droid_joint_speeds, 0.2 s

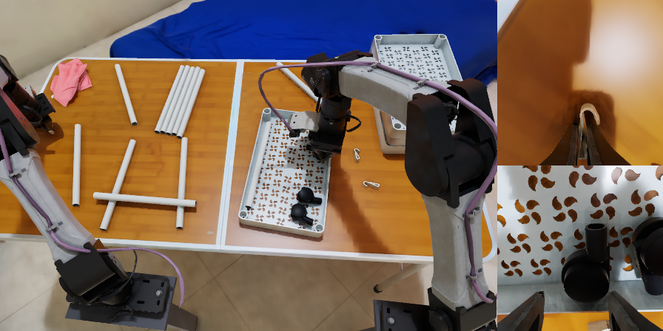R joints 29 130 103 -65 0 -51, 368 -102 49, -4 -2 -100, 98 -17 -4, 44. L joints 41 145 122 -58 1 -3, 395 653 18, 12 9 -99, 69 -72 2, 6. Camera -78 0 731, 49 10 -87, 11 -99 -5

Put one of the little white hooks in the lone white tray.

[-0.01, -0.07, 0.12, -0.19, 0.00, 0.01, 0.52, 0.00, -0.07, 0.13, -0.19, 0.00, 0.00, 1.00]
